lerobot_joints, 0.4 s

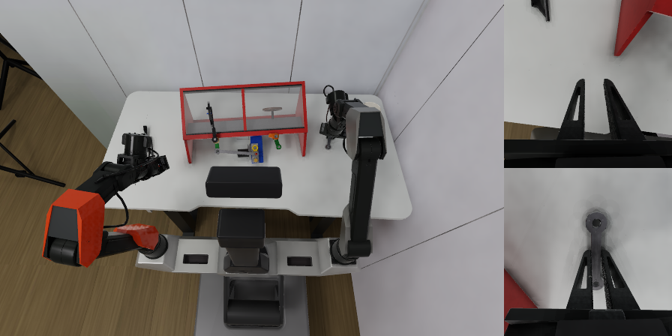R joints 3 134 -96 40 -5 17, 441 -318 12, 25 -7 -97, -23 -97 1, 10. L joints -8 73 -41 22 4 -23, 236 303 123, 62 1 -78, 22 -96 17, 21. Camera -194 -37 892, 48 3 -87, 4 -100 -2
{"right_j1.pos": 2.9, "right_j2.pos": 134.2, "right_j3.pos": -95.6, "right_j4.pos": 39.7, "right_j5.pos": -5.3, "right_j6.pos": 16.8, "right_grip.pos": 10, "left_j1.pos": -8.4, "left_j2.pos": 73.1, "left_j3.pos": -40.9, "left_j4.pos": 21.6, "left_j5.pos": 4.2, "left_j6.pos": -22.6, "left_grip.pos": 20}

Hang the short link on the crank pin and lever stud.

{"right_j1.pos": 3.0, "right_j2.pos": 133.9, "right_j3.pos": -97.7, "right_j4.pos": 42.4, "right_j5.pos": -5.4, "right_j6.pos": 17.3, "right_grip.pos": 0, "left_j1.pos": -7.6, "left_j2.pos": 75.1, "left_j3.pos": -40.1, "left_j4.pos": 17.9, "left_j5.pos": 5.1, "left_j6.pos": -20.8, "left_grip.pos": 37}
